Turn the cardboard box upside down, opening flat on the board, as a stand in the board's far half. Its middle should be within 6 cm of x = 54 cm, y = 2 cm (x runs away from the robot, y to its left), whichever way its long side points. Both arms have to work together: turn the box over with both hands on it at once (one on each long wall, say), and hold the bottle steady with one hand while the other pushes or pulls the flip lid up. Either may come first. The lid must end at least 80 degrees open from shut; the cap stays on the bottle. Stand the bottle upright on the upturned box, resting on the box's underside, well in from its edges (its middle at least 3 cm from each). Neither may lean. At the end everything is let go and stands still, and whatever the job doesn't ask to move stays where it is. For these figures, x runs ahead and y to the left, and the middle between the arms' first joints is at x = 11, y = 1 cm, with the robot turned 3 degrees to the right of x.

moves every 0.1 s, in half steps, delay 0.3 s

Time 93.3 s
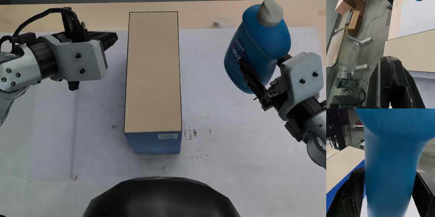C570 R535632319453517587588499548046e578621241 L480627325571543556514569429000e426612257

R470494498500490500490 L500486502489498489500
R468498498498490500490 L500486502489500489500
R466500498498490500490 L500486502489500489500
R466500500500490500490 L500484502489498487500
R466500498500490500490 L500484500489498489500
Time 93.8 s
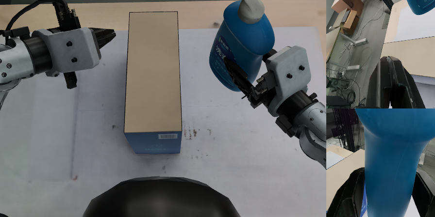C570 R528629319445517582583499556046e577620244 L479624325573543553520560423000e427611258

R468500498500492500490 L500486500489498489500
R470500500500492498490 L498486502489498489500
R466502500500492498490 L498486502489498489500
R468502500500494498490e483518517 L500484502489500487500
R468504500500494498490e481520517 L500486500489500487500
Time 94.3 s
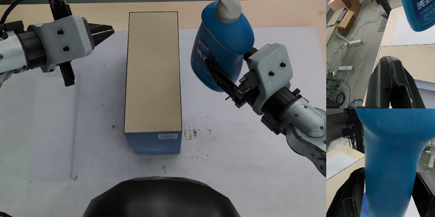C570 R520628319439517577578500562046e575621248 L479622325576542550525552418000e427610259

R470500502 L500486500489500489500
R470494504504494498490 L500484500489498489500
R478500501 L500488502492498492500
R478504501 L502490500490500492500
R474502503500498498490 L502486502491500490500
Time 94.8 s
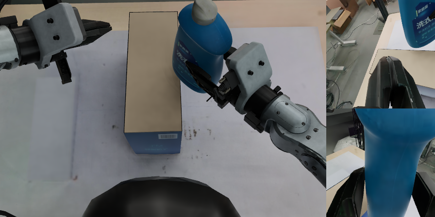C570 R512628318434517573575500567046e572624252 L479619324578540547530542414000e427610259

R466500502500496500490 L502486502489500487500
R468500502 L500486500487498487500
R470504502500498498490 L500484500487498487500
R474502503 L502486500489500489500
R474506503500498498490 L502486500489500489500
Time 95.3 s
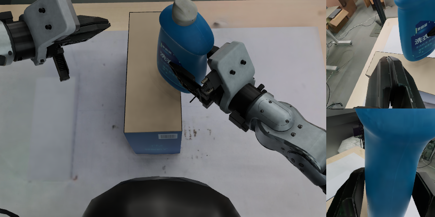C570 R506628318432517571572500569046e569625255 L478617324581539545533533412000e428609260

R476510503 L504486500489500489500
R476512503 L502486500489500489500
R480510503 L504486500489500489500
R482508503 L502488500491500490500
R484508503 L504488500491500490500e508506508
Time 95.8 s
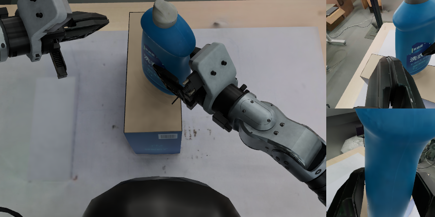C570 R500629317430518569571500571046e566627258 L479615324583537542536523409000e428608261

R484506503 L504490502492500492500
R488508503 L504492502492498494500
R490508503 L502494504492498496500
R494510504 L506492502494500494500
R494508504 L508492502494500494500
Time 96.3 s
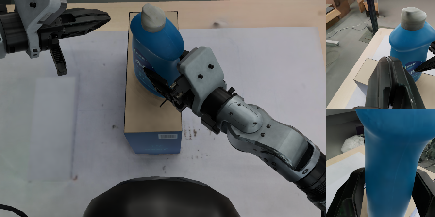C570 R497631317430518569571500571046e563629259 L480612323586533539537514408000e429609262

R496508504 L508494500494500494500
R494508502 L508492502494500494500
R494508502 L508492502496500494500
R496508502 L508492502496500496500
R498506502 L510494503496502496500
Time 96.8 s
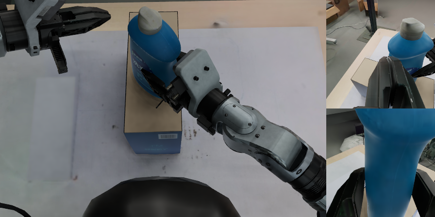C570 R496634318431519570571500570046e562630259 L480611324586533539539508408000e430608263

R498508500 L510494503
R496508500 L510496503496500496500
R496508500 L510498501496500496500
R498510500 L510496501496502496500
R498512500 L510494501496502496500
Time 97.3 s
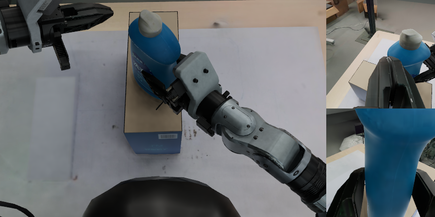C570 R496635318431519570571499570046e562631258 L481610324587531539539505408000e431608264

R498514500 L510496503
R498514500 L508498500
R498516500 L506498500
R498516498 L504498500
R498514498 L502498502
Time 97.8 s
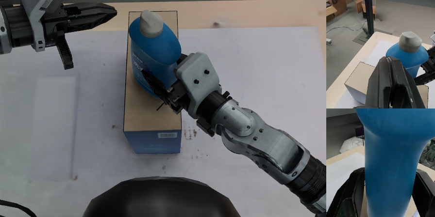C570 R496635318431516570571499570046e562631258 L482610324588530537539501408000e432608265

R498514498 L502498502
R498514498 L502498502
R498514498 L504496500
R498514498 L504496500
R498514498
R500512498
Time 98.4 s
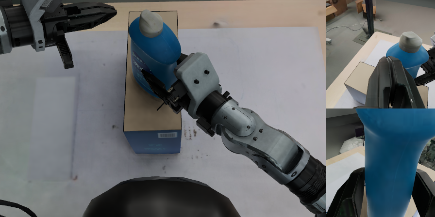C570 R495635318431516570571499570046e562631258 L482610324588530538540500408000e432608265

R500512498
R500512498
R500512498
R500512498
R500512498
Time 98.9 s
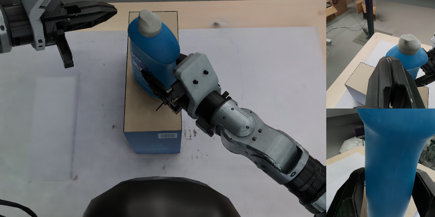C570 R495636318431516570571499570046e562631258 L482609324588530538539501408000e432608265

R500512498
R500512498
R500512498 L528500503498492498500
R500512498 L558500507498482498500
R500510498 L556498497500488500500
R500512498 L535498488
R500512498 L512498491
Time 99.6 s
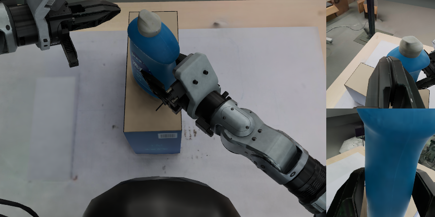C570 R495636318431516570571499570046e562631258 L483610325587530539541500409000e432608265

R500512498 L510498491
R500512498 L508494492
R500512498 L506490492
R500512498 L506488490
R500510498 L508484490
